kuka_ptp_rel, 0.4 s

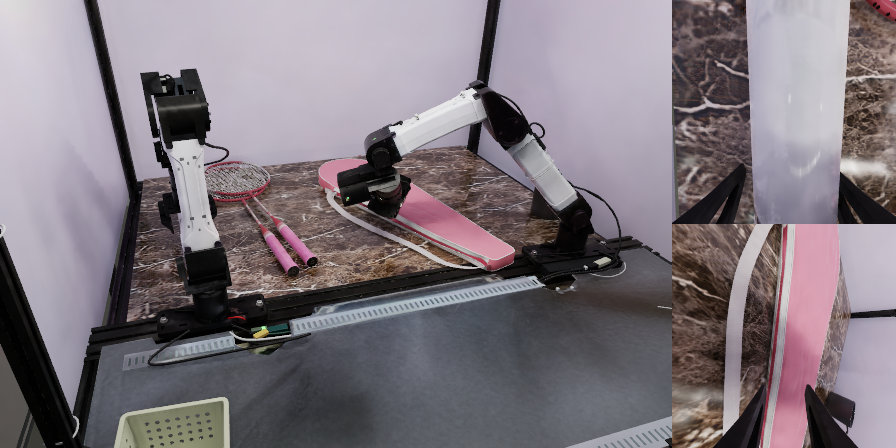R joints 79 133 107 -80 48 40, 220 -47 84, 66 -36 -66, 39 -59 71, 37. L joints 5 96 52 -27 0 0, 345 430 30, 32 3 -95, 9 -100 0, 81. Camera -764 375 618, 84 -24 -49, -28 -96 0

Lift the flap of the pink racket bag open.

R: PTP_REL {A1 -1.71, A2 -0.35, A3 -3.87, A4 5.40, A5 0.42, A6 -2.48}
R: GRIP(36.5)
L: PTP_REL {A1 0.00, A2 -2.81, A3 3.80, A4 -7.44, A5 0.19, A6 -0.09}
L: GRIP(91.6)
